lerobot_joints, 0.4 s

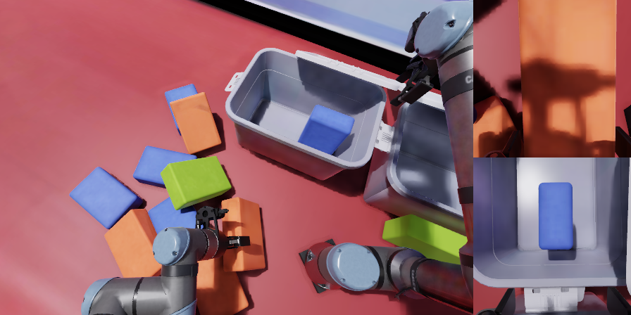R joints -115 -82 -86 -99 98 -66, 357 -575 422, 12 10 -99, 66 -75 0, 88. L joints -110 -68 -146 -52 64 -4, 181 -28 122, -9 -44 -89, -27 -85 45, 88. Camera 125 -13 904, 40 -16 -91, -37 -93 0
{"right_j1.pos": -114.7, "right_j2.pos": -81.6, "right_j3.pos": -86.4, "right_j4.pos": -98.6, "right_j5.pos": 97.9, "right_j6.pos": -66.1, "right_grip.pos": 100, "left_j1.pos": -110.0, "left_j2.pos": -68.0, "left_j3.pos": -145.8, "left_j4.pos": -52.1, "left_j5.pos": 63.9, "left_j6.pos": -4.1, "left_grip.pos": 100}

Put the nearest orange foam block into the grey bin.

{"right_j1.pos": -114.7, "right_j2.pos": -81.6, "right_j3.pos": -86.4, "right_j4.pos": -98.6, "right_j5.pos": 97.9, "right_j6.pos": -66.1, "right_grip.pos": 100, "left_j1.pos": -113.5, "left_j2.pos": -69.8, "left_j3.pos": -144.7, "left_j4.pos": -49.8, "left_j5.pos": 64.2, "left_j6.pos": -7.9, "left_grip.pos": 100}
